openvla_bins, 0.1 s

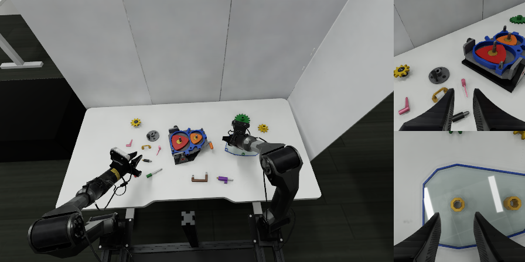R 201 53 1052, 16 8 98, 96 22 -17, 35. L -256 107 914, 43 -42 80, 85 48 -21, 20. Camera 970, -2 -56 -83

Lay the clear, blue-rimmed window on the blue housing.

128 128 129 128 128 128 91 128 128 128 128 128 128 52
